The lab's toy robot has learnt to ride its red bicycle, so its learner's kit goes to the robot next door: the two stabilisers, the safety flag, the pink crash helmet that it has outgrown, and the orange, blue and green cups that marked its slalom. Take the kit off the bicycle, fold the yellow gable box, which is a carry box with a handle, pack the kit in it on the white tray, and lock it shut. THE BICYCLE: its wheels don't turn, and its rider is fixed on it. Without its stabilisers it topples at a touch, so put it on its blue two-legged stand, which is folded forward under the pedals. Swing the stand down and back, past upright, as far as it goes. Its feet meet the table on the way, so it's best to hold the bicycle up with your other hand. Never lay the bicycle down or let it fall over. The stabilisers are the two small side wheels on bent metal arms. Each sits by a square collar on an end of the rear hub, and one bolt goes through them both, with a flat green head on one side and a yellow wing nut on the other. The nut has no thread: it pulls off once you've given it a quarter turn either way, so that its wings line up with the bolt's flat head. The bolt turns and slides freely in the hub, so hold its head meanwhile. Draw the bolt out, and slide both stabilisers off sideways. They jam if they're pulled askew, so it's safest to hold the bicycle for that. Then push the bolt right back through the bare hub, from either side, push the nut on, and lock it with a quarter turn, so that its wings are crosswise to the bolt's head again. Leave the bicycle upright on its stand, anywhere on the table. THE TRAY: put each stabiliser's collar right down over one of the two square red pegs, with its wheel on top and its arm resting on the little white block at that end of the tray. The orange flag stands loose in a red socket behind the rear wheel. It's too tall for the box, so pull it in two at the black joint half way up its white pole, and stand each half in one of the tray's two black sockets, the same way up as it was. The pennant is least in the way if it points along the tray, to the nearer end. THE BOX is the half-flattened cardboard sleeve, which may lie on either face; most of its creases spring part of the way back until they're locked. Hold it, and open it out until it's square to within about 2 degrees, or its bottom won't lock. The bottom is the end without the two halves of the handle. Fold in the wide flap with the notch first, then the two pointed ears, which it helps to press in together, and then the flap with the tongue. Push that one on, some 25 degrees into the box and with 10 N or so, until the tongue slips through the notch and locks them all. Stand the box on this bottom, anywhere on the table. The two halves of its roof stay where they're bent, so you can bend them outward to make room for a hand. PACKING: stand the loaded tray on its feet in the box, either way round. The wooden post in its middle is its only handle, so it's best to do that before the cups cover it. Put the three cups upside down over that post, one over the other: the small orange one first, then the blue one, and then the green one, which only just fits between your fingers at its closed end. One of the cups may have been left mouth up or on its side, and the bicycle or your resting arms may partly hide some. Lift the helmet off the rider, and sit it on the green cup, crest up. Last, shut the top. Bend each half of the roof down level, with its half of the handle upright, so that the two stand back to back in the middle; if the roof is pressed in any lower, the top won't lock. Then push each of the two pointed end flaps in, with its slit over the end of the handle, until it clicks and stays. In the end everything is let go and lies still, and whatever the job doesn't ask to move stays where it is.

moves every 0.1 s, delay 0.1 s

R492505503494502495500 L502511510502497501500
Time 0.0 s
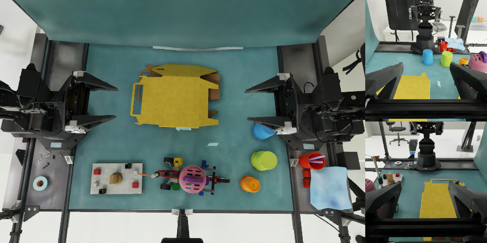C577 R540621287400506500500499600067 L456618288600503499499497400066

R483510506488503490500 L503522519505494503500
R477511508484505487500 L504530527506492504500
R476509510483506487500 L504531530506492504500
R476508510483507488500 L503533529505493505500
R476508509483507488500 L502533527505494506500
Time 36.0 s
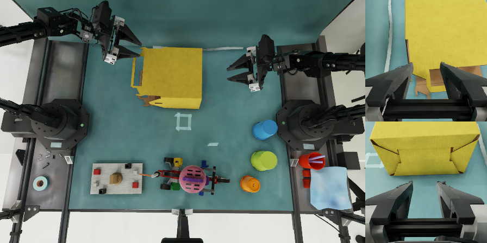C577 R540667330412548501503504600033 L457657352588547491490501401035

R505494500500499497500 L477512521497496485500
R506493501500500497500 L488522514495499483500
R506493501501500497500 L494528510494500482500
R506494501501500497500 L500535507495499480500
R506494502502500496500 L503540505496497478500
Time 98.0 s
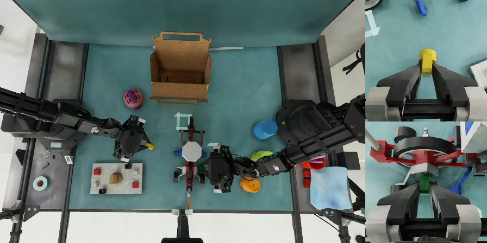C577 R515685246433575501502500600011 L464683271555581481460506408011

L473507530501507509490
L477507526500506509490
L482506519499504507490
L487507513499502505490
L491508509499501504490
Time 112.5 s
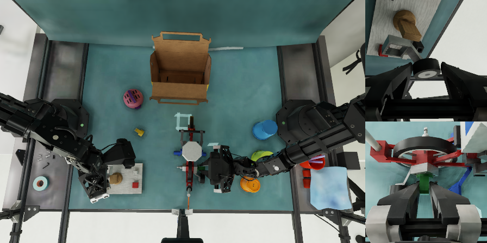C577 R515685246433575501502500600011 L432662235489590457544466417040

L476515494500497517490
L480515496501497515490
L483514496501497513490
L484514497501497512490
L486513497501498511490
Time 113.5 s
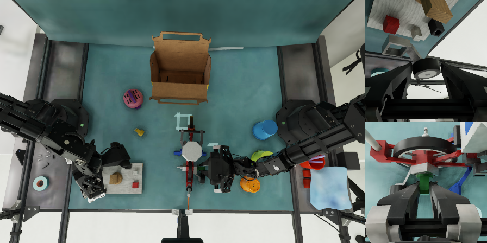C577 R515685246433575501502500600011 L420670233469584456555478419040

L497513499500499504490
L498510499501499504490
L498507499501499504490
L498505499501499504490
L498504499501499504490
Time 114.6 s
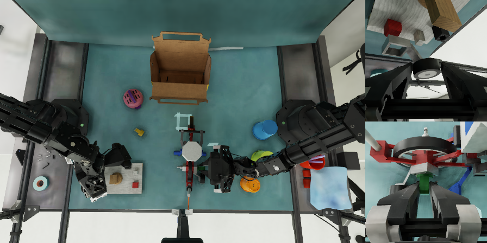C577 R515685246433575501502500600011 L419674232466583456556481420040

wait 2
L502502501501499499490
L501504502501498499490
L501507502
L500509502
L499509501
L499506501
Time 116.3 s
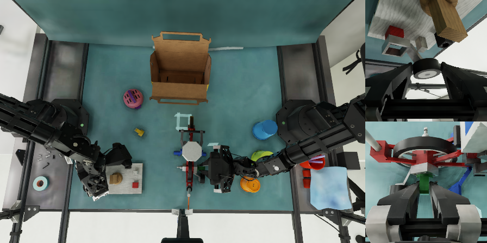C577 R515685246433575501502500600011 L419677233467584456558481420040

L500506500
L501508500
L500509500
L500509500
L500508500
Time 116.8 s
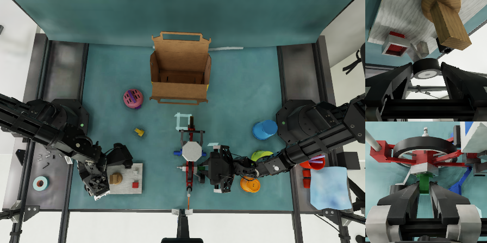C577 R515685246433575501502500600011 L419680233467584456557481420040

L499508500
L500506500
L500503500
L500502500
L500500500
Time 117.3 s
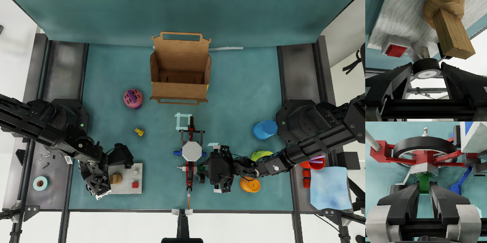C577 R515685246433575501502500600011 L419682233467584456558481421040

hold
hold
hold
L500500500500500500514
L500500500500500500510
L500500500500500500509
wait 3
L503494503
L505487507
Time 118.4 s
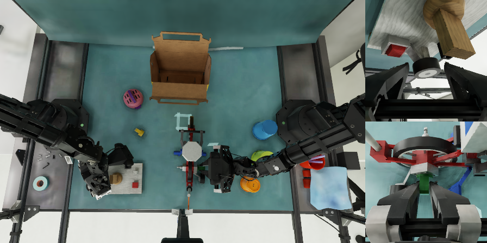C577 R515685246433575501502500600011 L419682233467584456557481420050

L509482509
L513478508
L524475506502496498517
L534473505504493498517
L540473505506491497510
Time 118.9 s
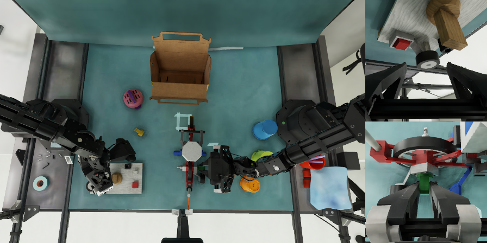C577 R515685246433575501502500600011 L423675237467584458559484421061

L541473506507490497500
L541474506507490497500
L528483504504494498500
L529484505505493499500
L533482506506491499500
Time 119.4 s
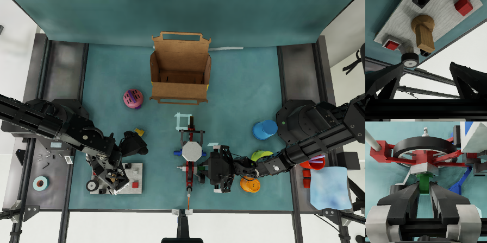C577 R515685246433575501502500600011 L438666239474589462569490428066

L540478508507489498500
L542478509508488498500
L543478509508488498500
L543477509508488498500
L529483506505493498500
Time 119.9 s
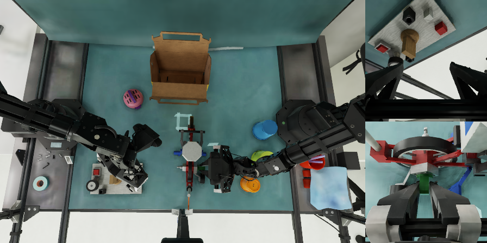C577 R515685246433575501502500600011 L453659242479592468579497439066

L529483507505492497500
L533482508506490497500
L540478510507488497500
L529483508504492497500
L528481509505492496500
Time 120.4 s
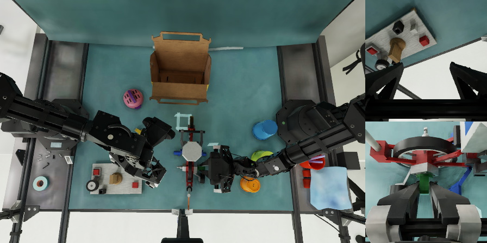C577 R515685246433575501502500600011 L466654245484595474587501450066

L533477510506490496500
L538474512507488496500
L527480509505492496500
L528480510505492495500
L532478511506490495500
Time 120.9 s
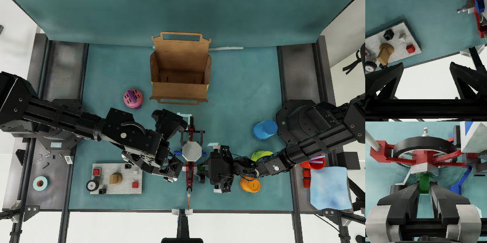C577 R515685246433575501502500600011 L478647249489598481592503462066

L536476513507488494500
L538479515508486494500
L538483515508486495500
L535485514507488495500
L530489513506490495500
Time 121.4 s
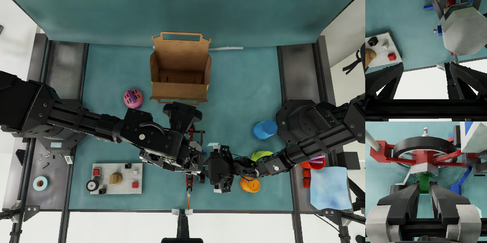C577 R515685246433575501502500600011 L493643254495599491598503479066

L525491511505491495500
L521493510504492496500
L517493508503494496500
L514491507502495496500
L511491507502495496500
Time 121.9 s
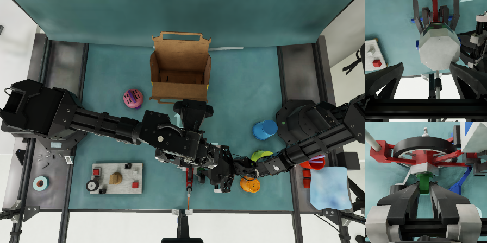C577 R515685246433575501502500600011 L501644256498600496599502488066

L510490507502496496500
L510490506502496496500
L510490506502496497500
L509490506502496497500
L506490504501497497500
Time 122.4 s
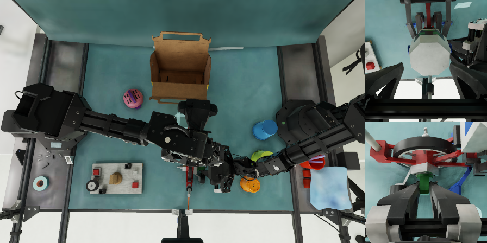C577 R515685246434575501502500600011 L504645257498600499600502491066

L505488504500497496500
L505489504500497496500
L505489504500498496500
L504489504500498496500
L504489504500498496500
L504489504500498496500
L504489504500498496500
L503491504500498497500
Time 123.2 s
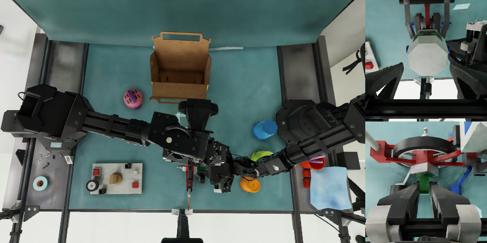C577 R515685246434575501502501600011 L505644258499600499600501493066

L501493503
L500494502
L500494502
L500494502
L499496502
L499496500
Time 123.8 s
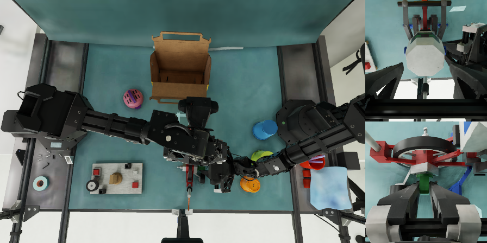C577 R515685246434575501502501600011 L506643259501600499600499495066

L498498497
L497499496
L498499496
L498500497
L499501497
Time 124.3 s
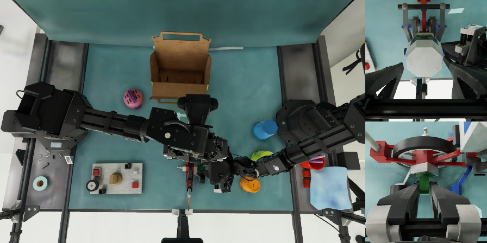C577 R515685246434575501502501600011 L506643259502600499600498495066

L499501497
L496495498
L493489500500499500500
L494490501
L497496501
L499501501500512501500
L499502500501525501500
